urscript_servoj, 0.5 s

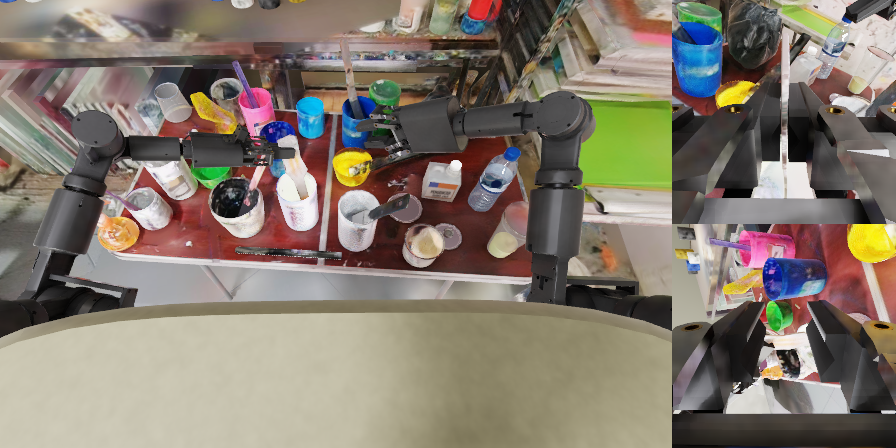R joints -66 94 93 -100 39 87 44, 619 -69 291, 47 68 -56, -31 -46 -83, 28. L joints -115 -89 101 -82 -65 70 46, 625 110 236, 29 -89 -36, -88 -40 27, 4. Torso joints 143. Base. Head 0 60. Camera 119 -2 785, 50 0 -87, -1 -100 -1
servoj([-1.1534, 1.6485, 1.6190, -1.7414, 0.6878, 1.5268, 0.7601]) # right
rq_move(163) # right
servoj([-2.0053, -1.5585, 1.7694, -1.4327, -1.1371, 1.2204, 0.7976]) # left
rq_move(243) # left
set_torso([0.143])
set_base([0.000, 0.000, 0.0000])
set_head([0.0001, 1.0510])

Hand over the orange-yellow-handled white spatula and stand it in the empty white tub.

servoj([-1.1525, 1.6474, 1.6160, -1.7407, 0.6884, 1.5254, 0.7629]) # right
rq_move(164) # right
servoj([-2.0048, -1.5488, 1.7811, -1.4327, -1.1436, 1.2095, 0.7959]) # left
rq_move(255) # left
set_head([-0.0002, 1.0500])
